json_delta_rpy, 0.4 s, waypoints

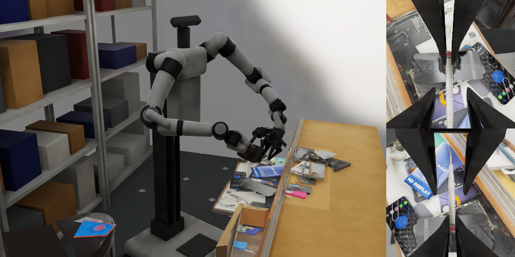R 489 -41 142, 8 74 -67, 99 -11 1, 6. L 492 10 140, -7 -64 -76, -99 11 0, 38. Base. Camera 1297 -1430 862, -61 72 -34, 76 65 0

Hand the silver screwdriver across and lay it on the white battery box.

{"right": {"position": {"x": 0.0, "y": 0.6, "z": 0.4}, "rotation": {"roll": -0.1, "pitch": 0.1, "yaw": -0.1}, "grip": 0.00}, "left": {"position": {"x": 2.2, "y": -0.6, "z": -1.7}, "rotation": {"roll": 0.1, "pitch": 0.0, "yaw": 0.0}, "grip": 0.43}, "base": {"forward": -0.6, "left": -0.2, "turn_left": 0.0}}
